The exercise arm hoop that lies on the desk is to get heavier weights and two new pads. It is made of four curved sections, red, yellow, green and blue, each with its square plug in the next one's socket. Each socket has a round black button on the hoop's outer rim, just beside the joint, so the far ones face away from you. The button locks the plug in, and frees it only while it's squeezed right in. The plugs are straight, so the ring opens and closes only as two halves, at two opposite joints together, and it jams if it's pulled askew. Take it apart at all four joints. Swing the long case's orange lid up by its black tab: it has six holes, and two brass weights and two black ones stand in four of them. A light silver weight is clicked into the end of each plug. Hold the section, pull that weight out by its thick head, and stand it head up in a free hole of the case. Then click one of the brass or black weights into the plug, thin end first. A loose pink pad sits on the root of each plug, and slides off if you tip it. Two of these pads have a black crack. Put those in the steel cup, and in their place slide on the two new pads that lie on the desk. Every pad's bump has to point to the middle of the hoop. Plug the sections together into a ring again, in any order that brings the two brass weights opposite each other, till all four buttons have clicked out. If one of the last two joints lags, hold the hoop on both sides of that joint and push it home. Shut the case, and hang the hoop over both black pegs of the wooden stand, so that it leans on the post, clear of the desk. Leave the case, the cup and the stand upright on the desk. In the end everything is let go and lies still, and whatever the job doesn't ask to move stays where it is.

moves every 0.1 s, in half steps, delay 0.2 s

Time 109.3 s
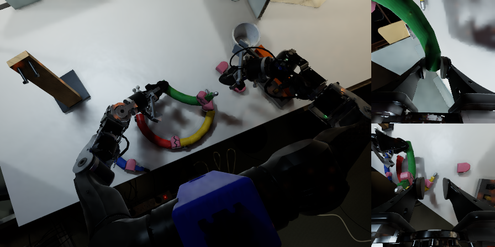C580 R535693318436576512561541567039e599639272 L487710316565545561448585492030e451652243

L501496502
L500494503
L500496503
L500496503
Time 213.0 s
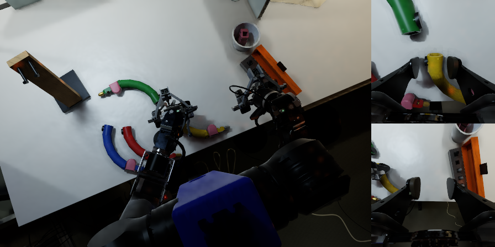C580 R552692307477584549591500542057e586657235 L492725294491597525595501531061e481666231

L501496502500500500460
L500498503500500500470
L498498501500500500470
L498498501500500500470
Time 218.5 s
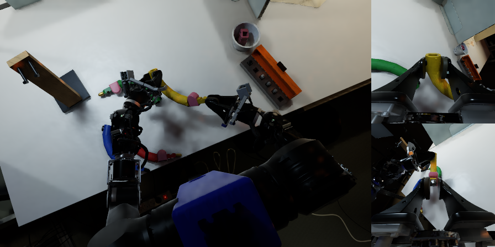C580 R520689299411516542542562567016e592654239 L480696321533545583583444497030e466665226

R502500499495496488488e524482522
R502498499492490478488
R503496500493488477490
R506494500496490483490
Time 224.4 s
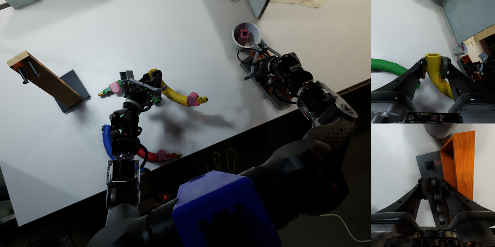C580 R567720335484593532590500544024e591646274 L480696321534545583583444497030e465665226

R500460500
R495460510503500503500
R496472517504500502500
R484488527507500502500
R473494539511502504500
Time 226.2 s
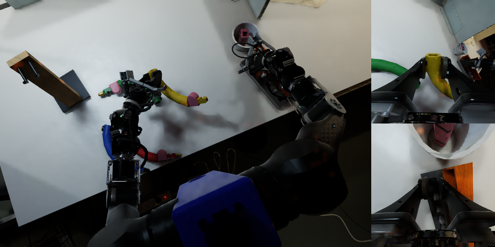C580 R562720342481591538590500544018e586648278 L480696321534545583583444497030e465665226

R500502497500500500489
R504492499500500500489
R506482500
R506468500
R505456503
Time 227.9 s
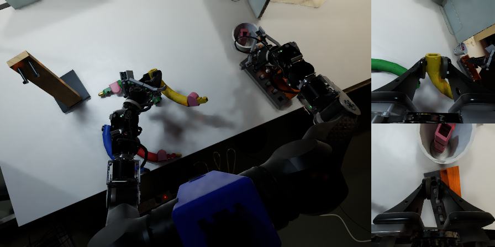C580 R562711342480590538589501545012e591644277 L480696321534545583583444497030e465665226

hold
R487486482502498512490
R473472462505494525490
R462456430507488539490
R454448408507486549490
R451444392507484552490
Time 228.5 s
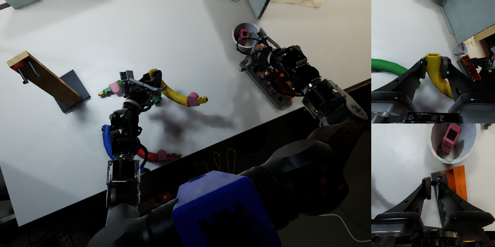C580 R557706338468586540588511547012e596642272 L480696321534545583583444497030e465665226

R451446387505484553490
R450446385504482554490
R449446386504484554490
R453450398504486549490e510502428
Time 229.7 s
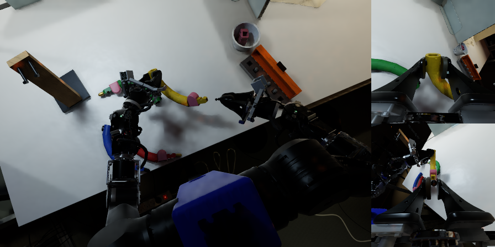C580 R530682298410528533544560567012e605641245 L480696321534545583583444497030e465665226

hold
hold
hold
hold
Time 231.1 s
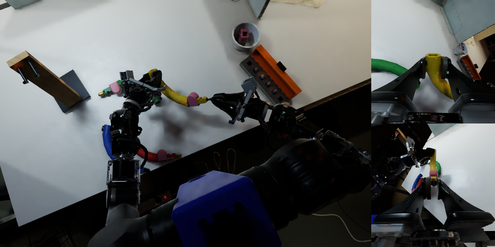C580 R524685299410527534544560567012e602645246 L480696321534545583583444497030e465665226

hold
R494504500
R490508501
R480516501
R472520500
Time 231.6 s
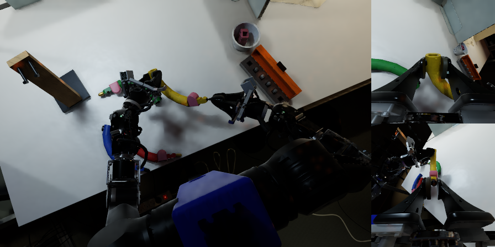C580 R524686299410527534544560567012e601646247 L480696321534545583583444497030e465665226

R470520502
R472518500e482518513
R482512500e491508511 L506498500
R489508496 L513496502
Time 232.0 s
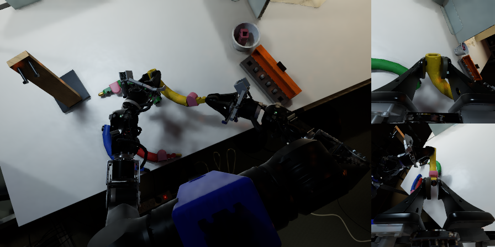C580 R520688299410527535544560567012e598649247 L479696321533545583583444498030e465665226

R495504497 L518494503
R495504494 L518494503
R495504494 L518494503
R495504494 L517494501
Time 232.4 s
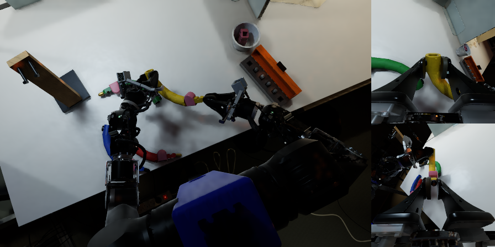C580 R518689300410526535544560567012e597650249 L477697321530546583584445500030e465665226

R495504494 L517494501
R496504495 L517494501
R495504494 L517494501
R495504494 L517494501
R495504494 L517494501
R495504494 L515492503
R495504494 L515492503
R495504494499498498529 L515492503
R495504494499498498529 L517494501
R496502495498498501521 L507496502
L479510500497494505490
L475510498498494507490
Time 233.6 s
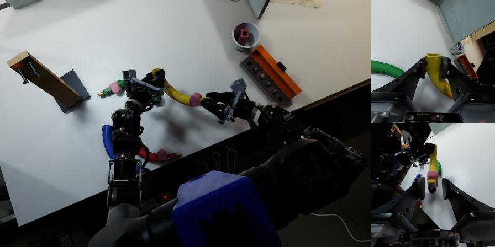C580 R518690299410527535544560567036e597650249 L482695322537543583581442494030e466665227

L482508497498496504490
L487506498
R517486499 L493504498
R537474497
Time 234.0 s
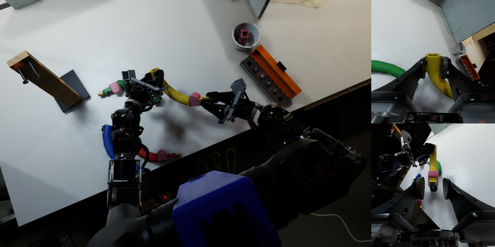C580 R518690299410527535544560567039e597650249 L481695322535544583582443495030e466665227

R554468496
R560466494
R545478488502502493500 L502516490486500509490
R529488481504504489500 L506532479474502519490
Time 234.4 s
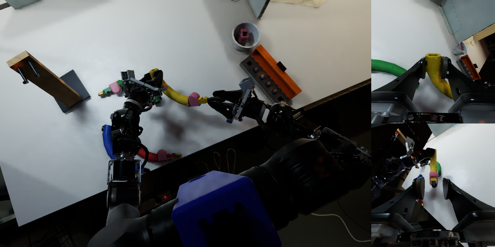C580 R524685299410526535543561566039e602645248 L480696321534544583582444496030e466665226

R495508460509514477500e510488468 L522542464459506529490e487496503
R471520444514520467500e490512445 L535550452449506535490e490494513
R453520432512522471500 L544546450445504541490
R452520433512524474500 L551538455446500538490
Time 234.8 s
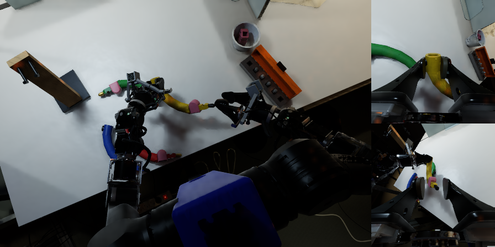C580 R528684296417535544556549567039e606640244 L481705315525568569590458509030e465665227

R463514450509518482500 L563526463452498530490
R473508462502512490500 L565522471457498526490
R489504483500508494500 L547534484470498517490
R495500491 L535544494482500510490
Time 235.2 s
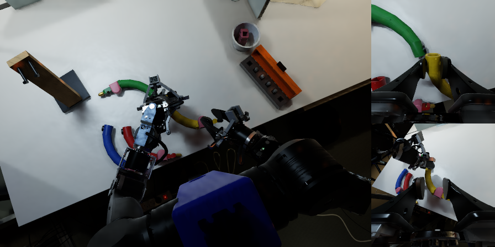C580 R520688286430543557571532563039e599646233 L488715304502593536597490522030e469664233

L517544499492498506490
L511538501
L510518502
L512506498
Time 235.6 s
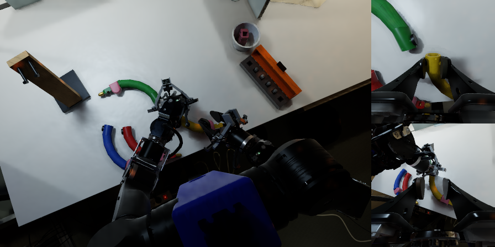C580 R519688285432544559573531561039e598647231 L492723302493597525597500524030e476662239

L508500501
L507500499
L507500499
L507500499
L506500500
L506500500
hold
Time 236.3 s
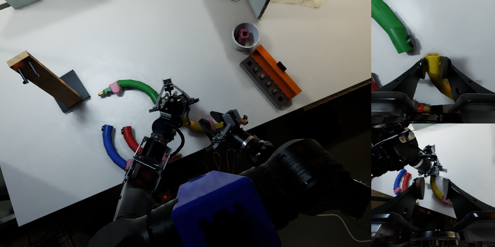C580 R519688285433544559573531561039e598647230 L493725302493597525597500524030e477662240

hold
hold
hold
R500500500500500500522 L500500500499500498532
R500500500500500500522 L500500500499500498532
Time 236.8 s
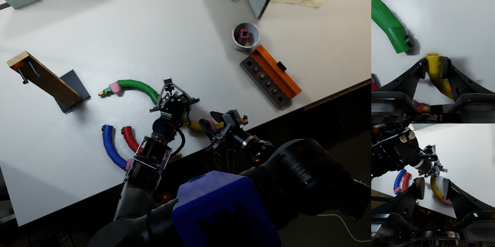C580 R519688285433544559573531561039e598647230 L494725302494597525597500524030e477662240

R500500500500500500512 L498500501500500500526
L496500501501500502507
hold
hold
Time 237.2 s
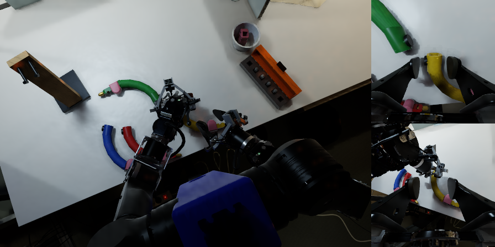C580 R519688285433544559573531561061e598647230 L494725302495597525597499523060e477662240

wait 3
L499474498
L499446498
L475442489500502500500
L451450479
R490514513489502491500 L407462458500504503500
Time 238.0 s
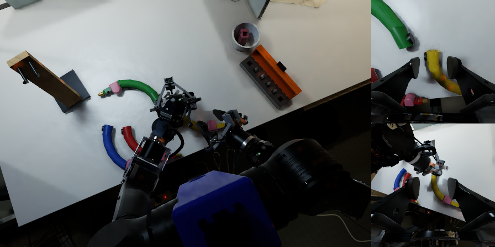C580 R519688285433544559573531560061e598648231 L495719301496597524597498523060e474662238

R479528525478504480500 L384468441498506504500e421504428
R449538548469512469500 L367484426498504504500e422500411
R427546562464518460500 L372498420498502501500
R405542570465522462500 L382514422500502503500
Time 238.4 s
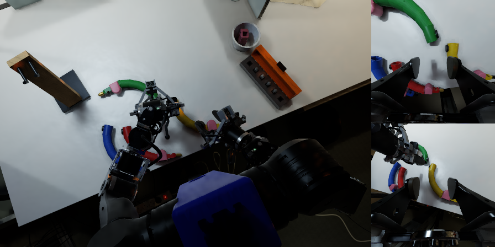C580 R518695286442562553579528554061e593652234 L479710294496597525598499518060e461662230

R397542574466526460500e311568592 L389520431
R399536567468524465500e310540576 L422520445498500501500
R402532554467524470500 L447514459
R427520543479516478500 L475508479
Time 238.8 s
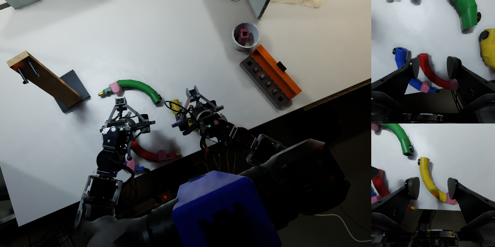C580 R506708295476589538593510535061e566665250 L458712281496597526599499517060e450660215

R449508535488510486500e408488531 L492504491
R474502519495504494500e450494506 L499502496
R487500503 L499502496
R496500501 L499502496
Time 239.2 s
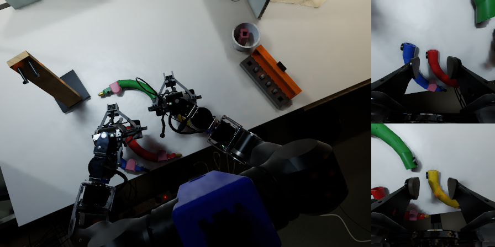C580 R494712302493596527597500523061e543666259 L453713278496597526599499517060e447659211

L499502496
hold
hold
hold
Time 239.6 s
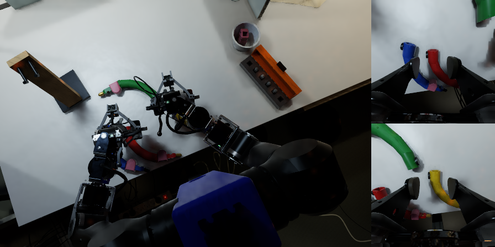C580 R494712302494596526597500523061e541666259 L453713278496597525599499517060e447659211

R501520502 L496520501
R503542500 L493540501
R503550497 L497548497
R503550495 L507544499
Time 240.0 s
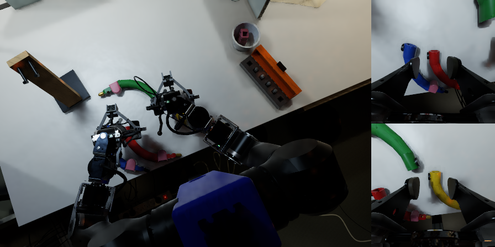C580 R493714303493596527597501523061e541665259 L452715278496596526599500517060e447659211

R502540493 L510536499
R503532495e487500488 L508530501
R502518496 L508518501
R500508494 L508508501
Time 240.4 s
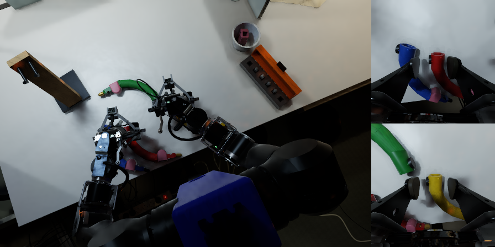C580 R494723303493596526597500523061e539665257 L451723278495597526598500518060e449660212

L507502502
L506502500
L504502502
hold
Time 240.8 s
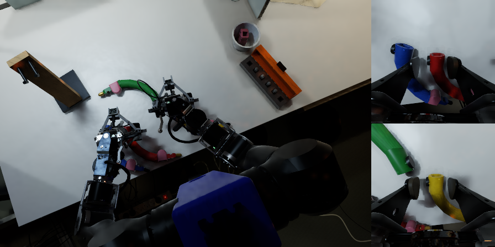C580 R493724302493596526597501523061e538665256 L451724277496597525598499518060e450660212

hold
hold
hold
R502500499500500500460 L503498500501502502460
R503500500500500500460 L506498500503504503460
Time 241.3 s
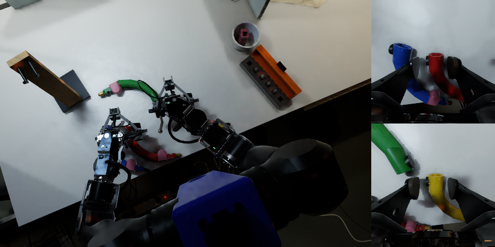C580 R494724302493596526597500523061e538665256 L452725277496597525598499517060e450661213

R503500500500500500460 L506498500501502502460
R503500500500500500471 L502500499500500500470
R502500499500500500471 L500500497500500500470
R502502499500500500471 L500500497500500500470
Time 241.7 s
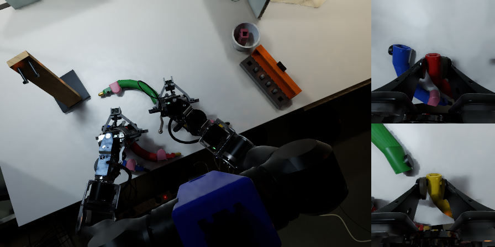C580 R494725302494596526597500523030e538666256 L452724278496596526599500516030e450661212

R503486497500496500490 L504486502
R505470496500494500490 L506472508
R518468490502474499490 L526474543500502497490
R528472484503456497490 L545486575
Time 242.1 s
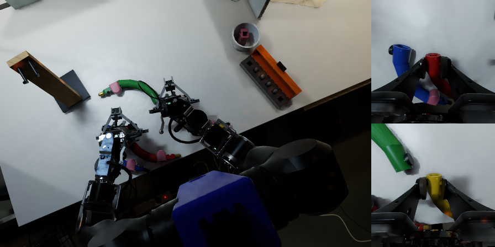C580 R494723301493597525597501524030e540666256 L453723278496597526599500515030e451661213

R549480472503442495490 L552490590504502499490
R559482461502432496490 L551492580507504499490
R563486454502428496490 L529506546
R566492455502428496490 L511520522
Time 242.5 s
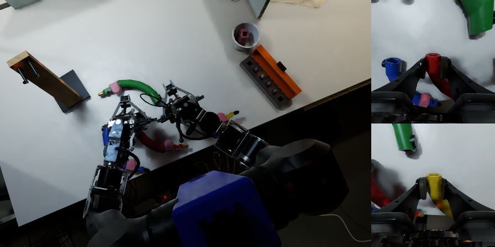C580 R498718298487597523587500549030e549667256 L460722287496597525599500514030e454662221

R564500451502428496490 L499516508
R561504448502426496490 L501504504
R556510442500426497490
R550516442500428500490
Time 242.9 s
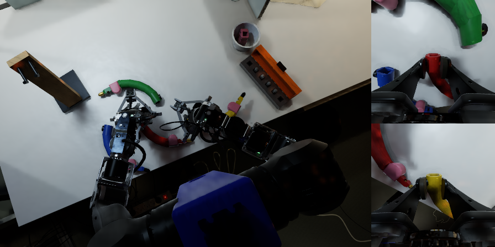C580 R510717286478597512545499589030e569664257 L463724292497596527599500513030e458662227

R540520448500438500490
R532522454500448500490
R518522472501468502490
R512524487502482499490
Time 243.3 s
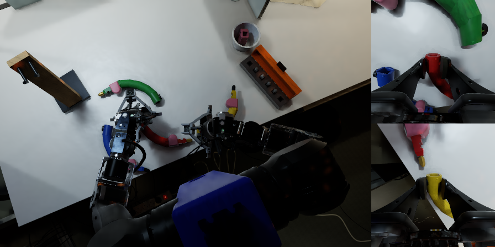C580 R517720274474596500499500600030e580660259 L463724292497596527599500513030e458662227

R500520497502492499490
R488512502
R487504503
R488500505
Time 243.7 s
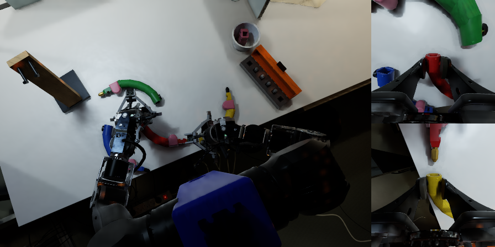C580 R519724271474597496487500599030e582659259 L463724292497596526599500513030e458662227

R495498507
R496498508
R498498507
R497498505
R497498505
R498500504
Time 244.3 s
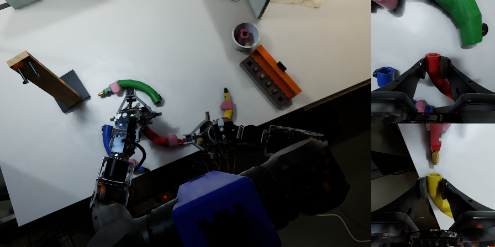C580 R518724270474596496487500599030e581659259 L463725292497596526599500513030e458662227

hold
hold
hold
R490500501
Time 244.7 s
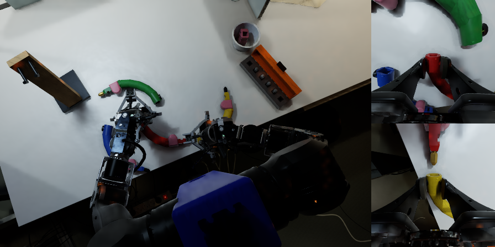C580 R518724271474596497487500599030e580659260 L463725292497596526599500513030e458662227

R482500500
R472498498
R469498497
R465498496
R462500495
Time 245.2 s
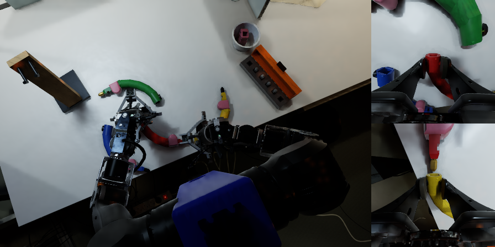C580 R514724271474596497487500599030e578661260 L463725292497596526599500513030e458662227

R465500496
R470500499
R473498499
R472498498
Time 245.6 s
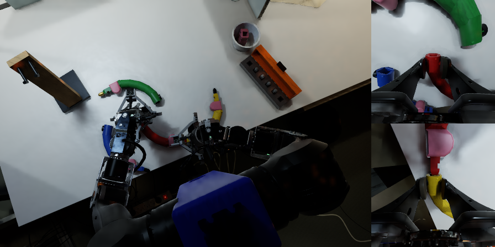C580 R508724269473596496486500599030e572663259 L463725293497596527599500513030e458662227

R471500496
R468500496
R472500495
R473498496
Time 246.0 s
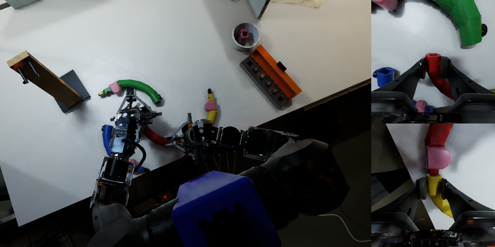C580 R503724269473596497486500599030e568664259 L463724293497596527599500513030e458662227

R485498497
R487498498
R487498498
R490498498
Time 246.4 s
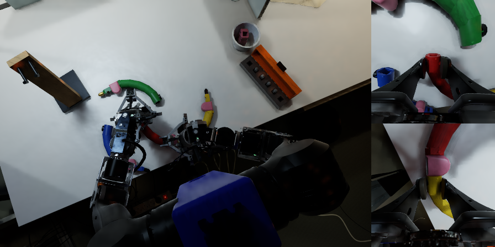C580 R500725269475597497486499599030e564665259 L463724293497596527599500513030e458662227

R489498499
R490498498
R490498498
R490498498
R487498498
R489498496
R489498496
R490498498
R490498498
R489498496500500503532
R490498498500500503532
R490498498500502503526
R501500502500502500507
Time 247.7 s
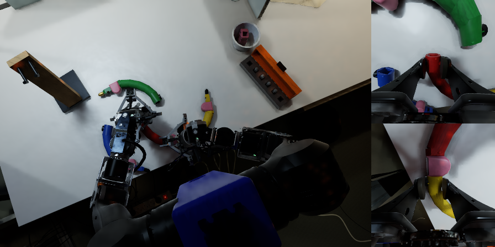C580 R500724269474597497486499599045e564665259 L463724293496596527599500513030e458662227

hold
R503502497
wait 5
L500500500498500501532
L498500501498500501532
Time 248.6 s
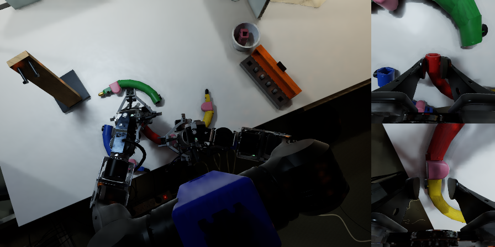C580 R499724269473596497486499599061e564665259 L463724293496596527599500513030e458662227

L500500503500500500526
L498500501500500500508
hold
hold
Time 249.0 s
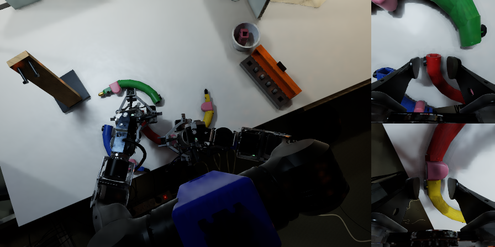C580 R499724269473596497486499599061e564665259 L463725293497596527599500513060e458662227

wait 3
R500472500 L499472498
R500444500 L499446498
R486440517500516500500 L472444498503506500500
R480452535499532498500 L441460489502510499500
